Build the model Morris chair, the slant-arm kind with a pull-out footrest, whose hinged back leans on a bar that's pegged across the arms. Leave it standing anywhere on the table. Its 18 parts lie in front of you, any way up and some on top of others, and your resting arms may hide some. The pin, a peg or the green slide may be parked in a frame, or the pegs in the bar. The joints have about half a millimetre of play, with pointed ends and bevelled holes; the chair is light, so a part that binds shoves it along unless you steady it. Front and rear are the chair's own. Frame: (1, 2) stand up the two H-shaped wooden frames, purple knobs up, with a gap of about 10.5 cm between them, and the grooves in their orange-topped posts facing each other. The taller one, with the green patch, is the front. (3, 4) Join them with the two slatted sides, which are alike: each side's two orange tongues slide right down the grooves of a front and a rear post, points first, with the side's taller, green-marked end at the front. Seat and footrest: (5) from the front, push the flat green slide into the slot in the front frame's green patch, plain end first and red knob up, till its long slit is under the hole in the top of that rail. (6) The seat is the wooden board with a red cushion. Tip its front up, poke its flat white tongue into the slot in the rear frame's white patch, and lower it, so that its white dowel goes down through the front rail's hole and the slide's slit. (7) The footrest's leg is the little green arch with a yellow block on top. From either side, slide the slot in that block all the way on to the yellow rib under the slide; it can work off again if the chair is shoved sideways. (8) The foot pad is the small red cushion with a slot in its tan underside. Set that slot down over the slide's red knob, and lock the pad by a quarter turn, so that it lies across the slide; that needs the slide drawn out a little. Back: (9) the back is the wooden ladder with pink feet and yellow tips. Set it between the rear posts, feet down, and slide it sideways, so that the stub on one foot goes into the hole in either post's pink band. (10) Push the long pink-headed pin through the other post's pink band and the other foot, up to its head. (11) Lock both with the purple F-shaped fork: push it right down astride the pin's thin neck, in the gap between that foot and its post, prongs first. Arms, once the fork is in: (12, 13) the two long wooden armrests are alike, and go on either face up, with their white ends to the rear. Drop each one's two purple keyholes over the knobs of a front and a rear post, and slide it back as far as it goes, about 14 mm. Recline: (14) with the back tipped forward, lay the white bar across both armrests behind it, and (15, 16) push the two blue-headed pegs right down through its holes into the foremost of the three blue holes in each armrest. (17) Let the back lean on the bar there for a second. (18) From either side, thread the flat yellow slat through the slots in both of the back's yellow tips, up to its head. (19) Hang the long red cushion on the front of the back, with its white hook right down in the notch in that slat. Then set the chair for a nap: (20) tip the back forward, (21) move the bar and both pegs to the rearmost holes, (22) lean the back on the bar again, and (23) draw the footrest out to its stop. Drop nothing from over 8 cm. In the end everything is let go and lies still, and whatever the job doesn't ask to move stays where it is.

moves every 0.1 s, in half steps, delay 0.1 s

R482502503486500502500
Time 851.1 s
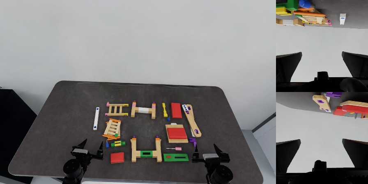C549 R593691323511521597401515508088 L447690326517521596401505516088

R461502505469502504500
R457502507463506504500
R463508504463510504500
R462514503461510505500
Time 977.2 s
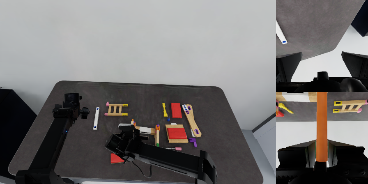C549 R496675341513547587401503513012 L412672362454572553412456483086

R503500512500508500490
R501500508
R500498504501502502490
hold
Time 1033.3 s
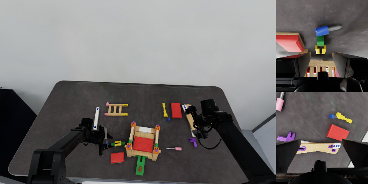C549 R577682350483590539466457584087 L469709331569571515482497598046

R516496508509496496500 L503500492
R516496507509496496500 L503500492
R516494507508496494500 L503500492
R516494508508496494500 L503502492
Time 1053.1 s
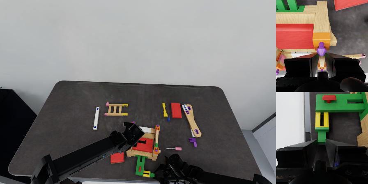C549 R525721292431572505511503599016 L496693332505586551401498515012

R488500507
R488502507
R488502507503502501490
R487500505
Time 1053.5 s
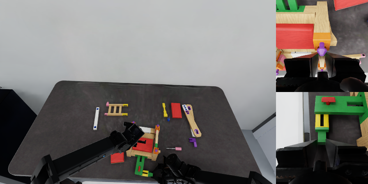C549 R523721292431572506511503599016 L496693333505586551401497515012

R490500506501502502490
R487500505
R484500504
R487500505
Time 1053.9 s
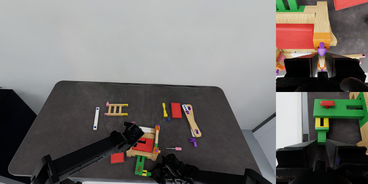C549 R521721293431572506512503599016 L496693333505586551401497515012

R487500505
R486500503501500502490
R487500505
R485498506
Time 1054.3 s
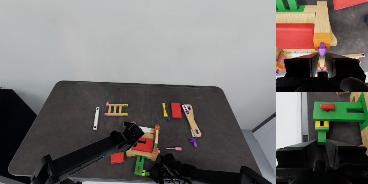C549 R519722293430571506512503599016 L495693333505586551401497515012

R500500500 L500500500500500500490
R500500500 L500500500
hold
hold
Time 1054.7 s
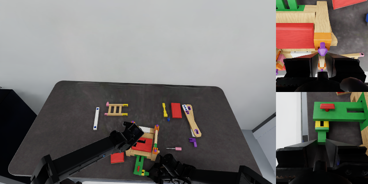C549 R518722293430571506512503599016 L495693333504586551401496514012

hold
R498498501500502500490
R498498501500504500490
R498498501502506499490
R500498500502508499490
